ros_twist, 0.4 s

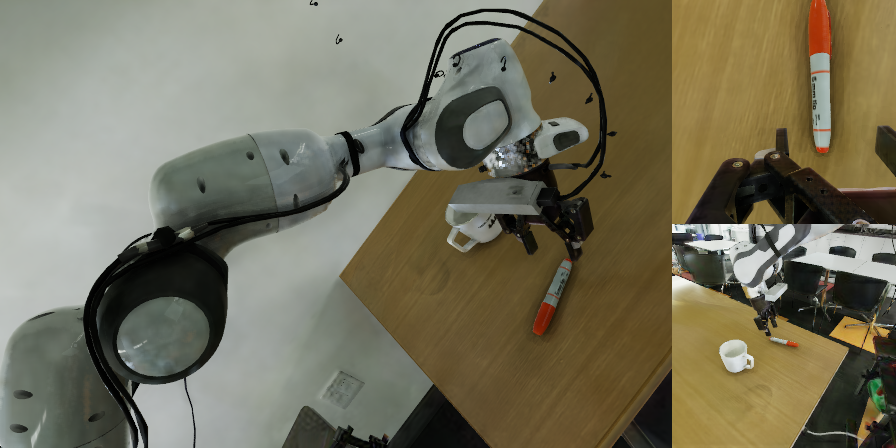R 626 -160 57, -37 3 -93, 7 100 1, 67. Camera 337 -498 605, 28 85 -44, 45 -52 -73

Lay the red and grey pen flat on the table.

twist: {linear: {x: 0.028, y: -0.002, z: 0.109}, angular: {x: 0.00, y: 0.00, z: 0.01}}
gripper: {position: 0.088}
